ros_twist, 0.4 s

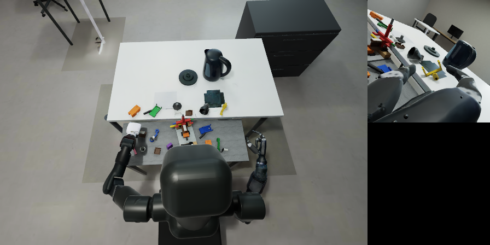R 354 -357 155, 75 66 -3, 58 -64 51, 45, tips -1 94 168, -4 160 182, -10 98 117, -31 99 119, -48 100 120. L 454 344 -2, 3 18 -98, 97 -22 -1, 21, tips -7 113 157, -6 161 167, 8 110 110, 33 113 109, 41 114 111. Camera 40 24 1092, 40 1 -92, -2 -100 -2

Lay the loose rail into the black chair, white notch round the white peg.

right_twist: {linear: {x: 0.000, y: 0.000, z: 0.000}, angular: {x: 0.00, y: 0.00, z: 0.00}}
right_gripper: {position: 0.050}
right_thumb: {thumb_x: 0.000, thumb_y: 0.000, thumb_z: 0.000}
right_index: {index_x: 0.000, index_y: 0.000, index_z: 0.000}
right_middle: {middle_x: 0.000, middle_y: 0.000, middle_z: 0.000}
right_ring: {ring_x: 0.000, ring_y: 0.000, ring_z: 0.000}
right_little: {little_x: 0.000, little_y: 0.000, little_z: 0.000}
left_twist: {linear: {x: -0.005, y: -0.020, z: 0.024}, angular: {x: 0.01, y: -0.01, z: -0.09}}
left_gripper: {position: 0.000}
left_thumb: {thumb_x: 0.000, thumb_y: 0.000, thumb_z: 0.000}
left_index: {index_x: 0.000, index_y: 0.000, index_z: 0.000}
left_middle: {middle_x: 0.000, middle_y: 0.000, middle_z: 0.000}
left_ring: {ring_x: 0.000, ring_y: 0.000, ring_z: 0.000}
left_little: {little_x: 0.000, little_y: 0.000, little_z: 0.000}
